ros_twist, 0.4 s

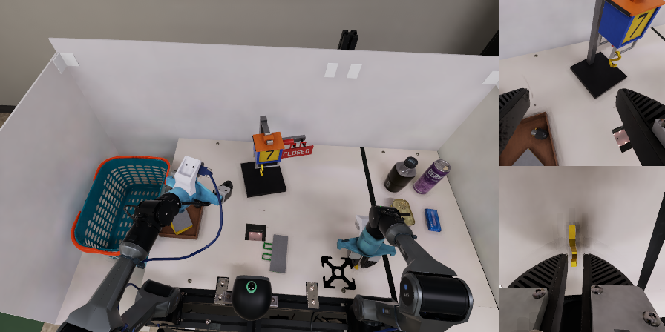R 146 -294 34, -19 1 -98, -7 -100 1, 16. L 305 175 232, 75 -36 -56, -39 -92 7, 96. Camera -142 44 952, 57 2 -82, 6 -100 1

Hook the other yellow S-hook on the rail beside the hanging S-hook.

right_twist: {linear: {x: -0.001, y: 0.000, z: -0.022}, angular: {x: -0.01, y: 0.03, z: -0.01}}
right_gripper: {position: 0.017}
left_twist: {linear: {x: 0.000, y: 0.000, z: 0.000}, angular: {x: 0.00, y: 0.00, z: 0.00}}
left_gripper: {position: 0.097}
